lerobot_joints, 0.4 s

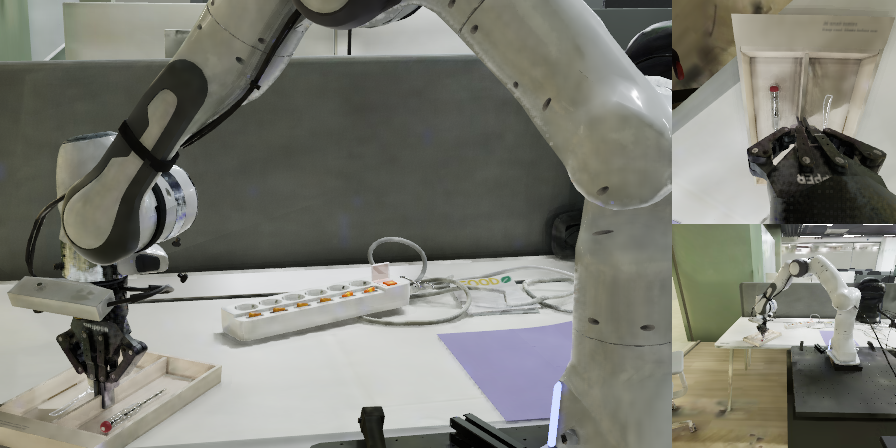R joints 55 46 0 -99 1 146 89, 382 537 20, 0 0 -100, 59 81 0, 5. Camera -945 473 582, 95 -18 -25, -18 -98 0
{"j1.pos": 55.1, "j2.pos": 46.3, "j3.pos": -0.5, "j4.pos": -99.0, "j5.pos": 1.4, "j6.pos": 146.1, "j7.pos": 89.0, "grip.pos": 6}

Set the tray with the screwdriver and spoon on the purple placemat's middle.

{"j1.pos": 54.5, "j2.pos": 40.4, "j3.pos": -0.5, "j4.pos": -103.3, "j5.pos": 1.4, "j6.pos": 144.7, "j7.pos": 88.1, "grip.pos": 0}
